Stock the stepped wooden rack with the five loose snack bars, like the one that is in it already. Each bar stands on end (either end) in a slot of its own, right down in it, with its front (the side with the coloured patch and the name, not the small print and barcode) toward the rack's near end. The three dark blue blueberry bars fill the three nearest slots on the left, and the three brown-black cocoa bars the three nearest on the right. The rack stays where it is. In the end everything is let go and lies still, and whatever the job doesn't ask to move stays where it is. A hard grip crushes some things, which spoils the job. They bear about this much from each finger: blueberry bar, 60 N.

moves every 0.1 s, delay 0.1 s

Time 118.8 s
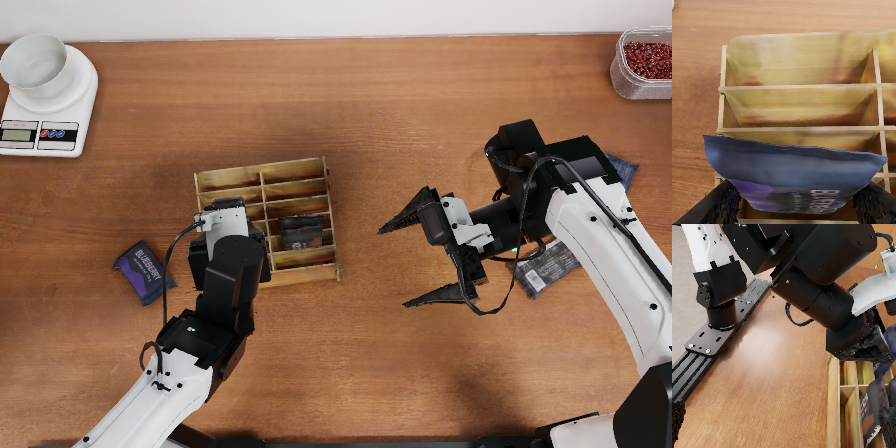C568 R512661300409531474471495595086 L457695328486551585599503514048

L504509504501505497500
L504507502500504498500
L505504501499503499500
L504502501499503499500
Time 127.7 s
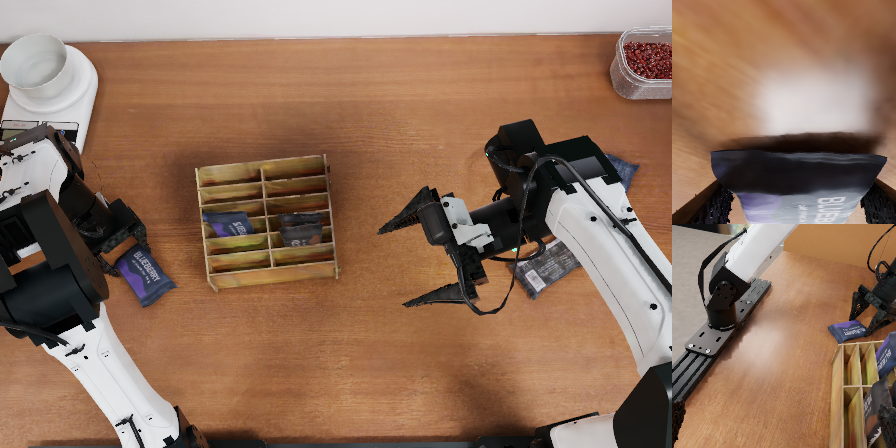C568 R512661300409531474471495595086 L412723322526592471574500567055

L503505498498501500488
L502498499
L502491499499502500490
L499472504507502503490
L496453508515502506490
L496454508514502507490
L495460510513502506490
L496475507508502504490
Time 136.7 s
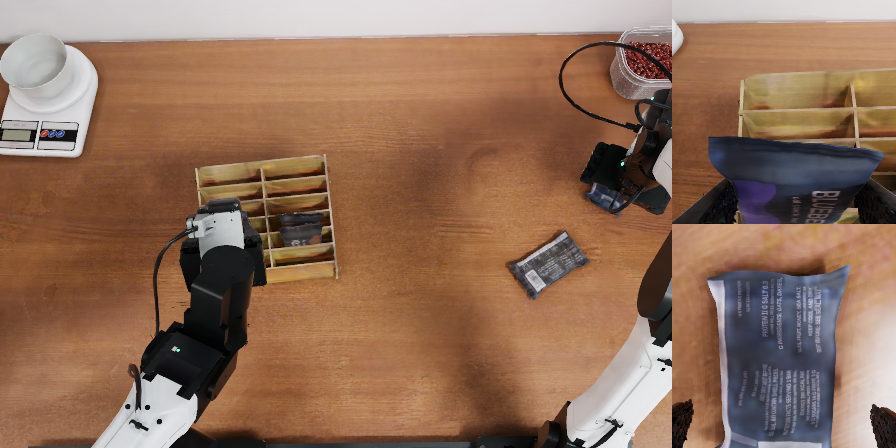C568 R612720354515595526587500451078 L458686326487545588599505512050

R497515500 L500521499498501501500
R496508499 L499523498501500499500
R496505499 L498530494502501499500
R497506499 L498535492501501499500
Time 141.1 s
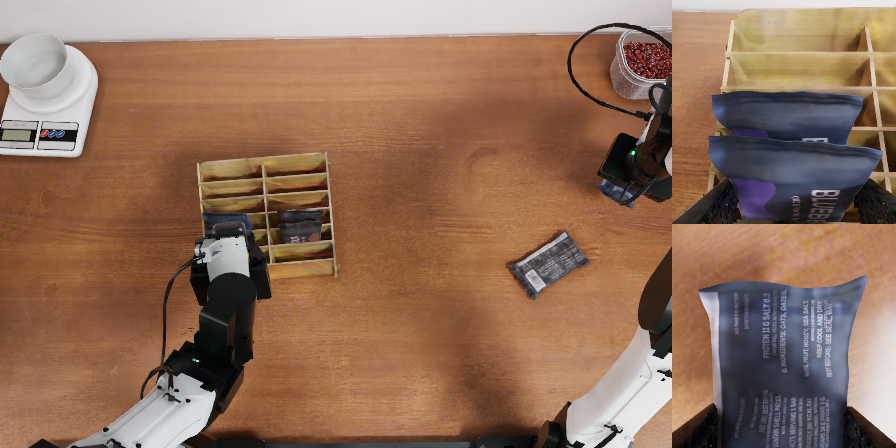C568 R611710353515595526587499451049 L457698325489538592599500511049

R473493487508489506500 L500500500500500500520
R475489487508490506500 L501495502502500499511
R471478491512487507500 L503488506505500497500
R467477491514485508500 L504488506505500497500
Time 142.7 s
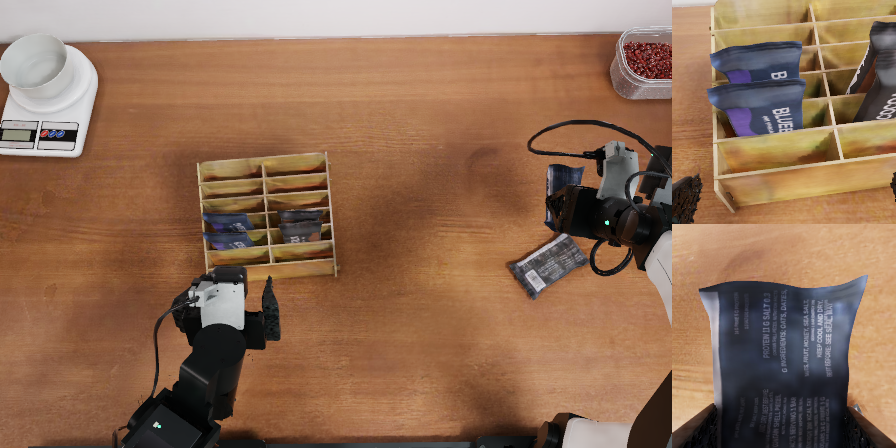C568 R579697337474578557595530502049 L461694308507542590600501492086

R469486488510487508500 L519469502505518495500
R466483487512485509500 L523467500505521495500
R463482485513484510500 L525467499505524495500
R468486486510486509500 L521468499506520496500
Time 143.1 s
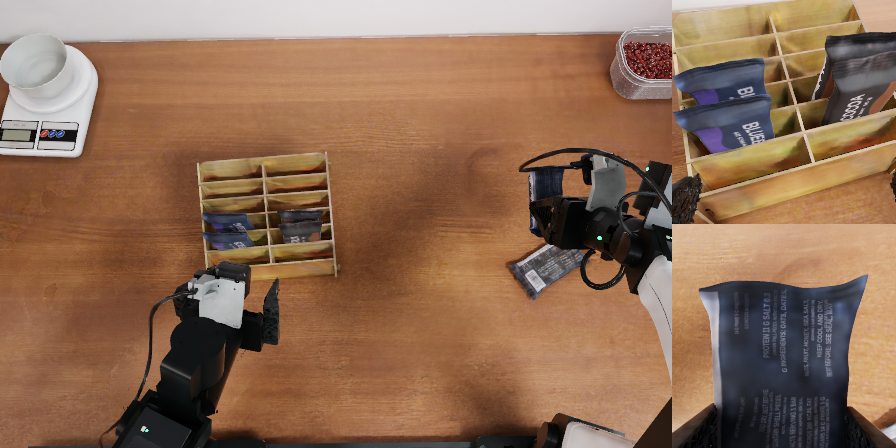C568 R570693333461568562592535519049 L465690308523542588597497476086

R466483486511485509500 L523467498506523496500
R463483484512483510500 L525467497505525496500
R469486485509486508500 L520469498505520496500
R467484484510485509500 L524470496504523496500
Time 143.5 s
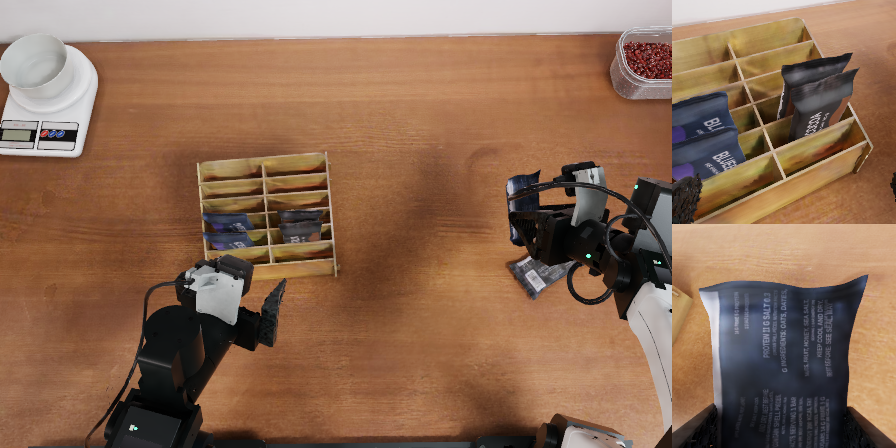C568 R560689329448559562585538535049 L469685308540540582591495458086

R464483483512484510500 L524469495504525496500
R470487484509486509500 L519470497505520497500
R468485482509485510500 L521469496505523496500
R465484481510484510500 L522468495505525496500
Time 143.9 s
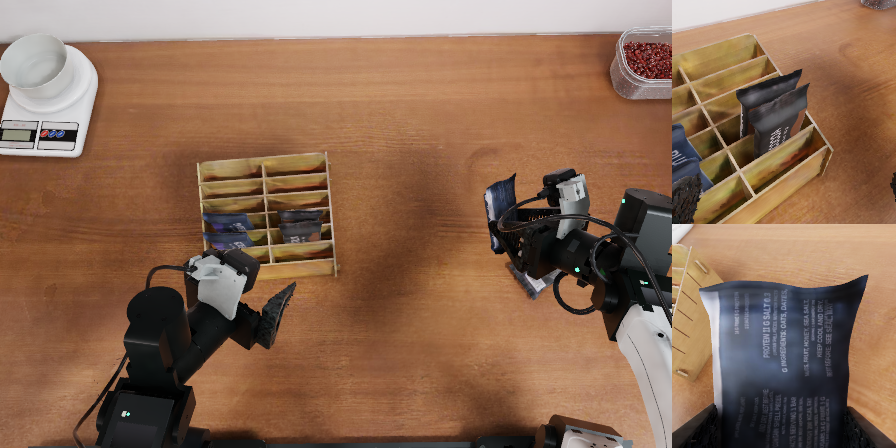C568 R553685326438549561579538549049 L473681308555539574582492444086

R470487483508487509500 L518470497505520497500
R469486481507486510500 L520469495506522496500
R466486479508485510500 L520467495507523496500
R472489481505487509500 L516470497506519497500
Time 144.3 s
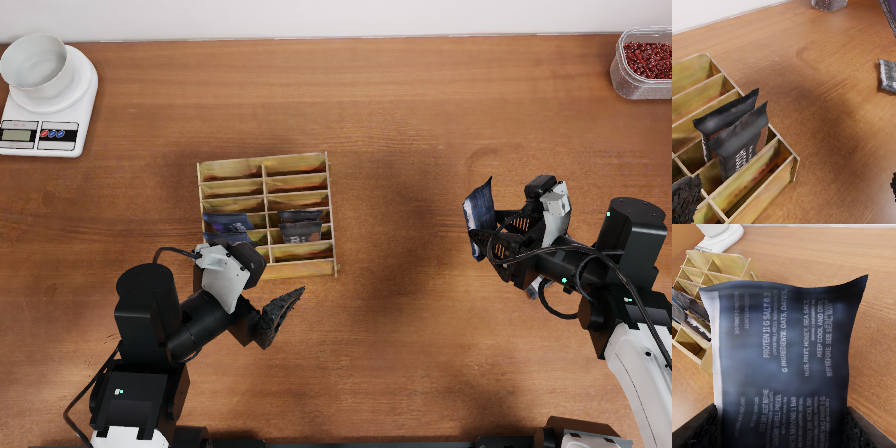C568 R542680322426535557567534566049 L479677307571538559567489427086

R471488480505486510500 L517469495507521496500
R468487479506485510500 L517467495507523496500
R474490481503487509500 L514470497507518497500
R473491479503487509500 L515469497508520496500
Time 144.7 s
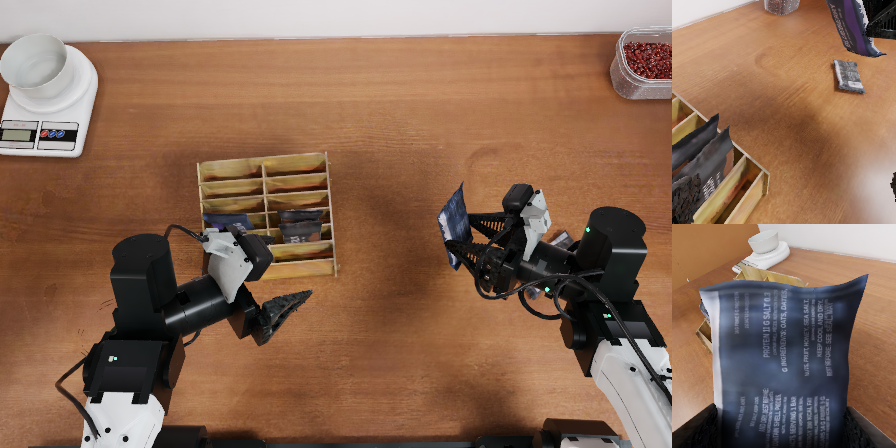C568 R533676317416524549554529579049 L483673306582536544552485416086

R469489479505485509500 L516468496508522496500
R475493481501487508500 L514468498509519496500
R475495481500487508500 L515469498510520496500
R471494480503486508500 L517468495509523495500
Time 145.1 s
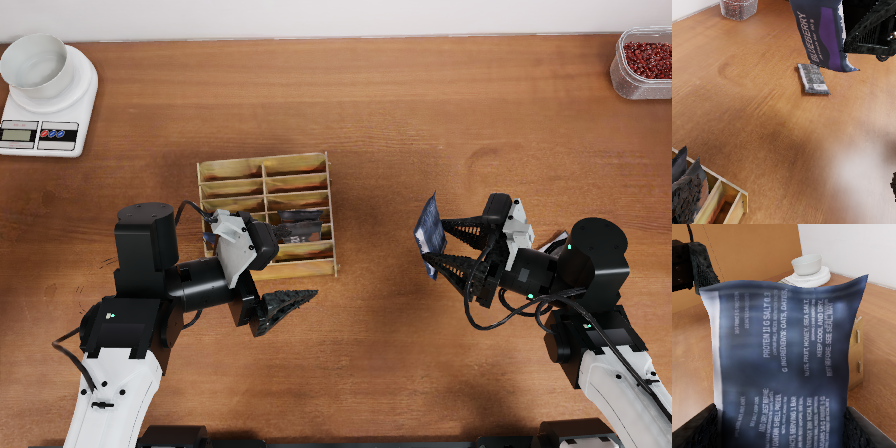C568 R524670313409512540541522588049 L487669305589535528536482408086

R476498482499488506500 L513470498510518495500
R476499482498488506500 L515469498513520494500
R472495482502486507500 L517468496511523494500
R478498485500489505500 L515471500512519495500
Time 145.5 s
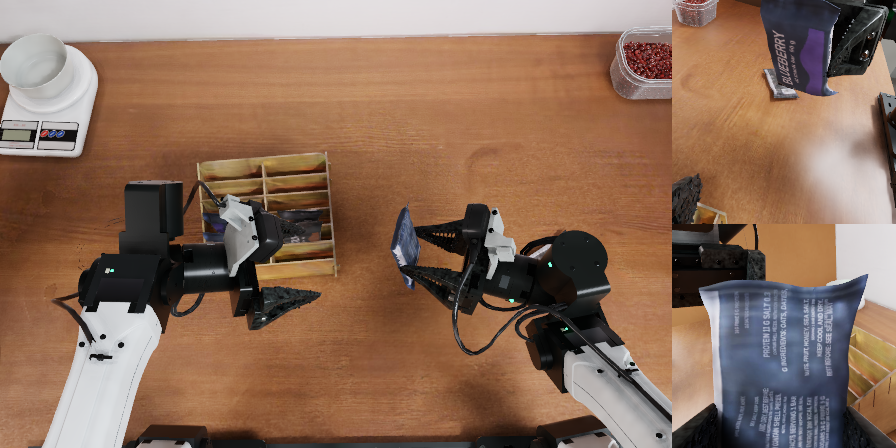C568 R514665307403500526526512596049 L490664303594533509517476404086

R478500485499488504500 L518473502516519494496
R476496485502488505500 L520474498514518494500
R478497486501489504500 L519477500512516494500
R488500493497494502500 L518483501511511494500
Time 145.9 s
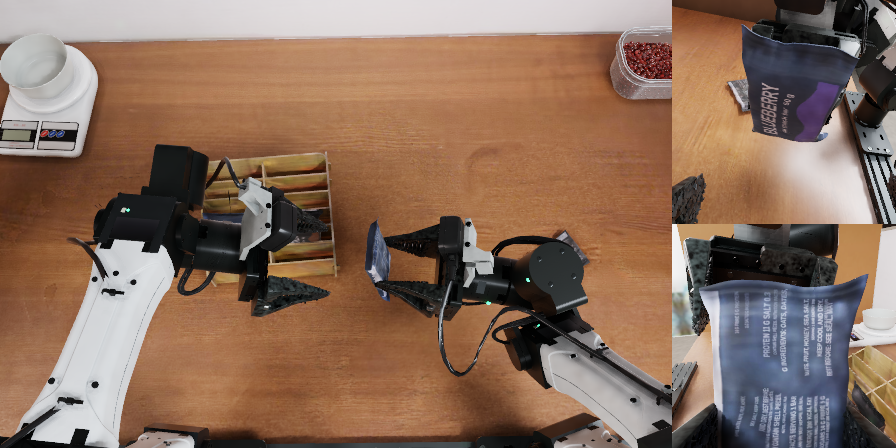C568 R506664302401495512512508599049 L495660303595530494499482402083

R495499499497497501500 L520487500510507495500
R498499501 L521489498506504496500
R499499501 L518492494499502497500
R499498501 L514494491495500498500
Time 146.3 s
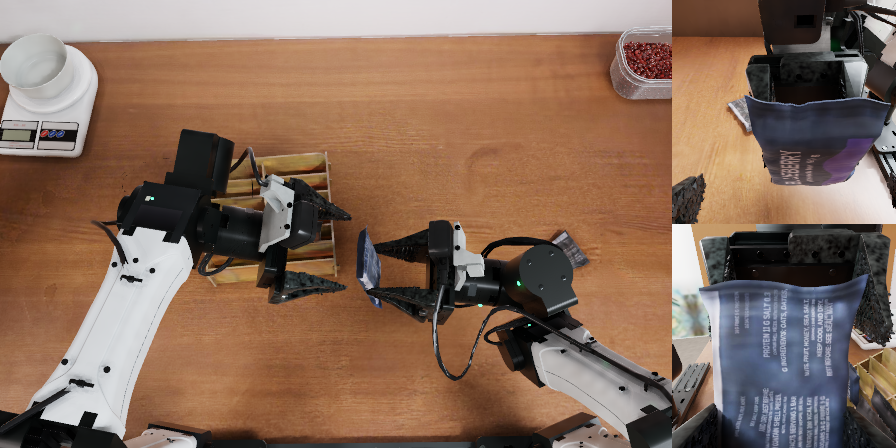C568 R505665301401494511510509599049 L501659305596528491492494400083

R499498501 L509494492495500499500
R499498502 L507495492494500500500
R499497501 L508496494497500500500
R499496502 L510496495
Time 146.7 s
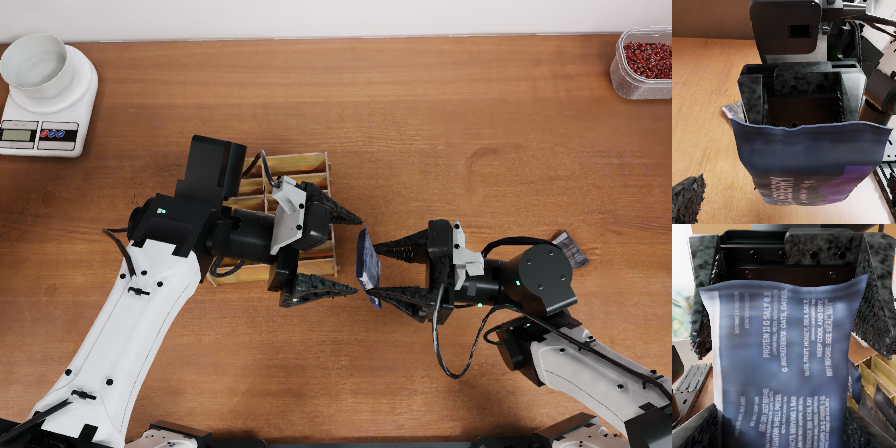C568 R505665301401494510510511599049 L504659304596527490492491401083

R500497501 L510496494
L508496494
L505496494497499500500
L503495495
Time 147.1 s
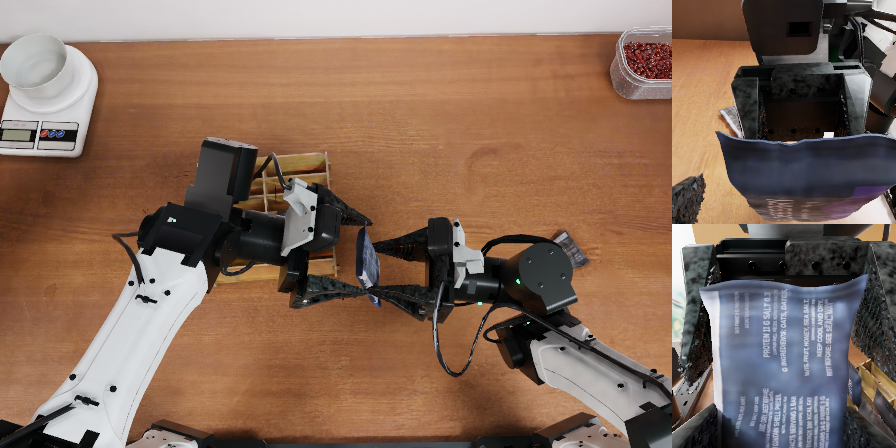C568 R505664301401494510509511599049 L506660304596526490492491401083

L502494495
L502494496
L501494496
L501494496
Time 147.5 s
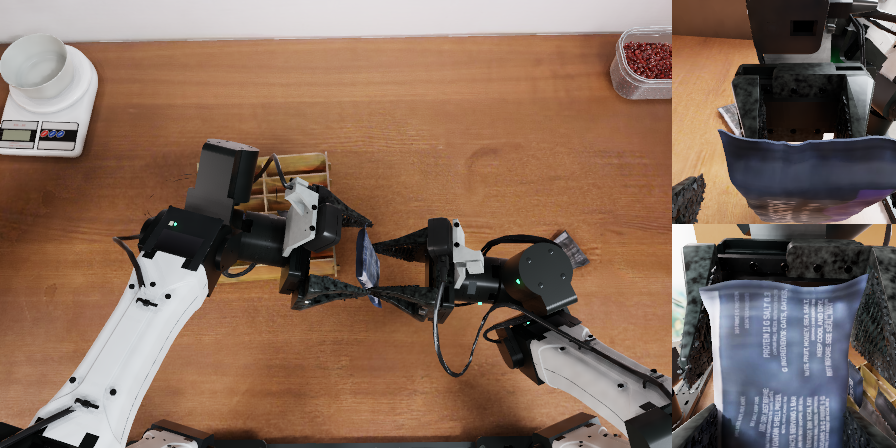C568 R505664301401494509509511599049 L507660304596526490493489401083

L501494497
L501497498
hold
hold
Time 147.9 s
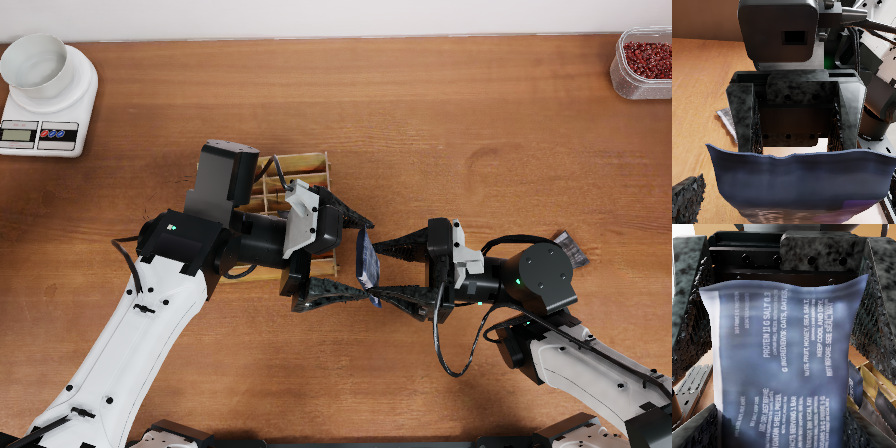C568 R505664301401494509509511599049 L507659303596526490493489401083

hold
L500499500501500500460
L500499500501500500460
L500499500500500500482
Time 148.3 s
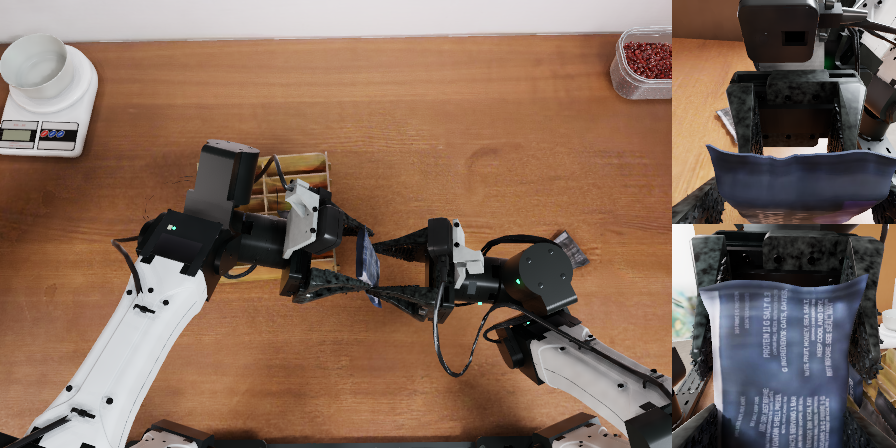C568 R505664302401494510510511599049 L507658302596526490493489401053

L500500501501500500491
L500500501501500500491
L500500501501500500491
R499500499500500500538
R499500499500500500538
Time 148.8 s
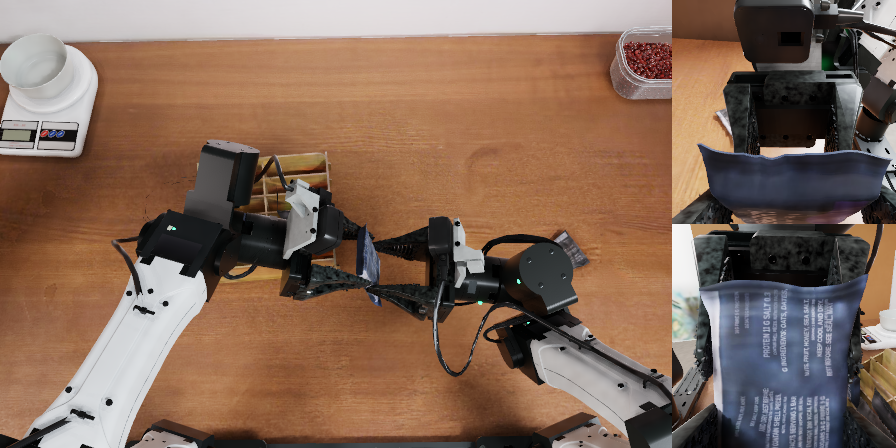C568 R505664302401494510510511599067 L507659303596526490493489401052

R500500500500500500519
hold
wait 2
R514501498 L493492501499498500490
R529502497 L486486502499496500490
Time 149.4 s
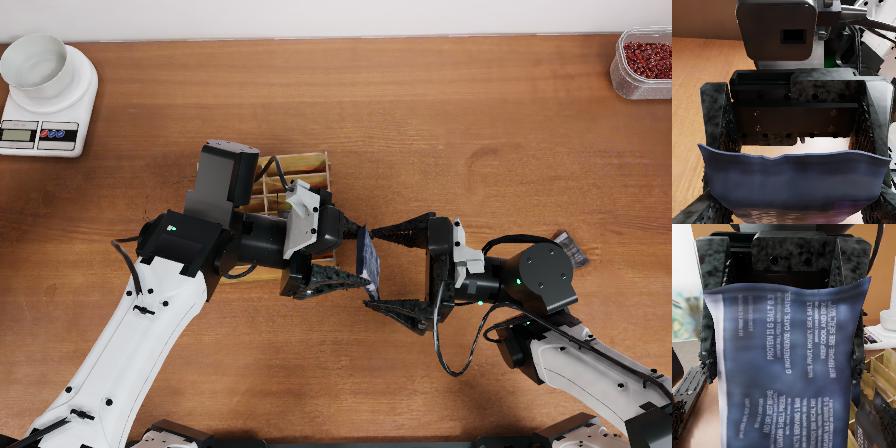C568 R505664302401494510509510599086 L507659302596527491493489401052

R531504496 L487483503501496500490
R532514494491502497500 L484483508504490500490
R534519495484505496500 L482490509504483501490
R533519498482510495500 L478499510499477503490
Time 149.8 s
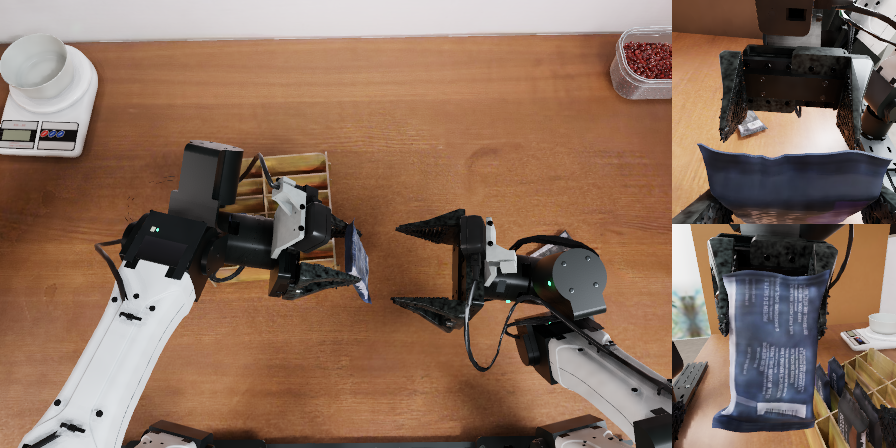C568 R517664303401495515514512598086 L502655304596527500502495400052

R527519501481512495500 L476510508491474504490
R523517502484513495500 L475515512488472505490
R523516506487515495500 L475516514488471505490
R524514510488516494500 L474515515489470504490
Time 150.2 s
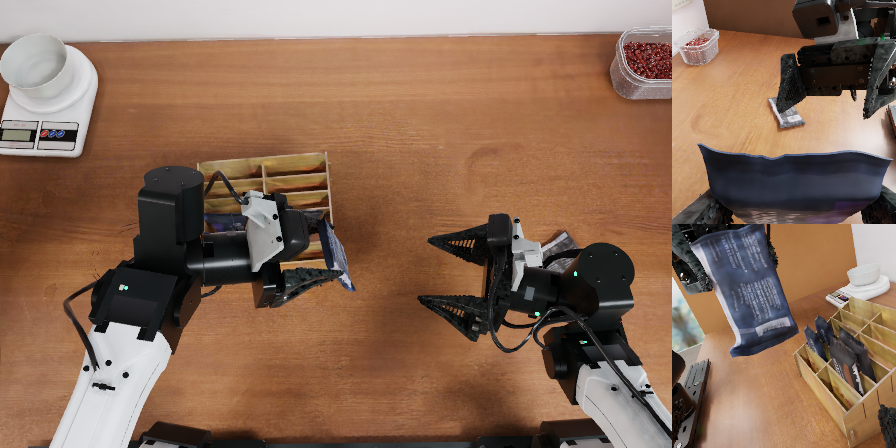C568 R524669302404506526527538589086 L495656305592530523526494404052

R525512514489517493500 L473515515490469504490
R525509517491518493500 L472516516490469504490
R525508517491518492500 L471515517492468504490
R525510517489518492500 L470515518493468504490
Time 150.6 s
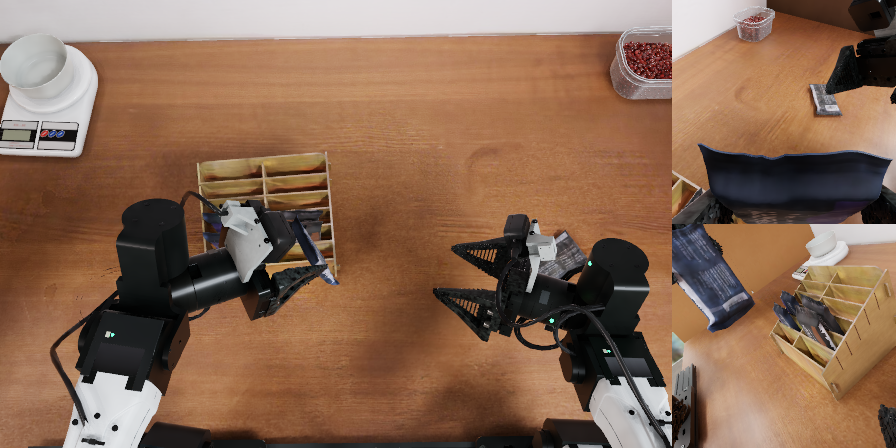C568 R531674305410518539543553573086 L489659308582535545551492414052

R526510517488518491500 L469515518493468504490
R527510517488517491500 L469515518493468504490
R528511516488517491500 L469515517494467504490
R528512516487517491500 L469515516495467504490
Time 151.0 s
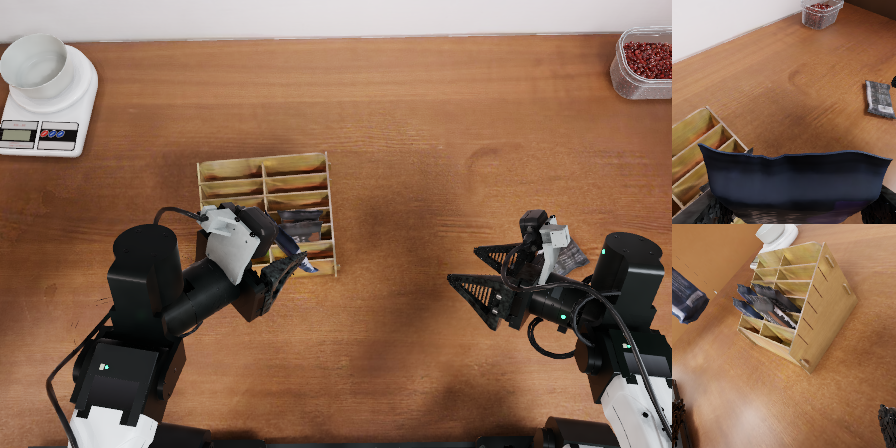C568 R538677308419532549558560555086 L481662311564540565573492432052

R528513515485518491500 L467514516495467504490
R528515515484518491500 L465513516495466504490
R529515514483518491500 L465513515496466504490
R530516513482519492500 L464514514496466504490
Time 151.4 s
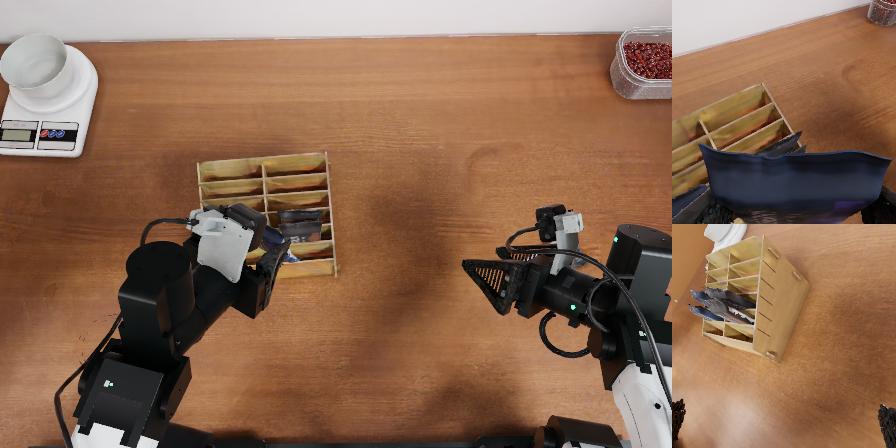C568 R544680311429545553568563537086 L475664314546544577587494452052

R530516513482519492500 L463515513496466504490
R530516512481519492500 L462514513496465504490
R531516512481519493500 L462514512497465504490
R531515512481520492500 L462517511497466504490
